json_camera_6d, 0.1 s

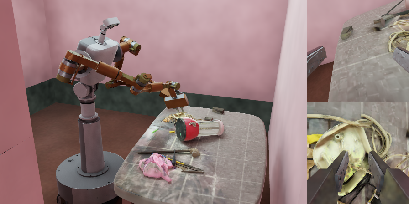R 204 71 2145, 36 69 63, 92 -15 -36, 23. L 214 -40 2310, 87 45 -19, -44 56 -70, 84. Camera 872, 0 -94 -34
{"right": {"position": [0.204, 0.071, 2.145], "rotation": [0.150, -0.706, 0.692, 0.922, -0.153, -0.356], "gripper": 0.023}, "left": {"position": [0.214, -0.040, 2.310], "rotation": [0.208, -0.695, -0.688, -0.442, 0.561, -0.700], "gripper": 0.084}}

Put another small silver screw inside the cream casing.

{"right": {"position": [0.206, 0.071, 2.137], "rotation": [0.146, -0.700, 0.699, 0.926, -0.153, -0.345], "gripper": 0.023}, "left": {"position": [0.216, -0.042, 2.309], "rotation": [0.207, -0.694, -0.689, -0.442, 0.562, -0.699], "gripper": 0.084}}
